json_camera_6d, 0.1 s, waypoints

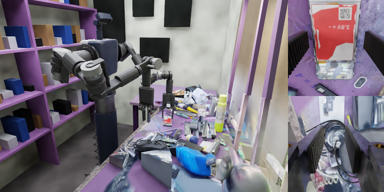R 15 136 1058, 1 94 34, 81 19 -55, 26. L 180 166 1375, -1 94 34, -99 -5 10, 65. Camera 664, 0 -94 -34
{"right": {"position": [0.015, 0.136, 1.058], "rotation": [0.581, -0.279, 0.765, 0.814, 0.191, -0.549], "gripper": 0.026}, "left": {"position": [0.180, 0.166, 1.375], "rotation": [-0.112, 0.336, -0.935, -0.994, -0.050, 0.101], "gripper": 0.065}}

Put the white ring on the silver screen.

{"right": {"position": [0.015, 0.136, 1.058], "rotation": [0.579, -0.280, 0.766, 0.815, 0.191, -0.547], "gripper": 0.028}, "left": {"position": [0.179, 0.166, 1.375], "rotation": [-0.110, 0.340, -0.934, -0.994, -0.047, 0.100], "gripper": 0.040}}
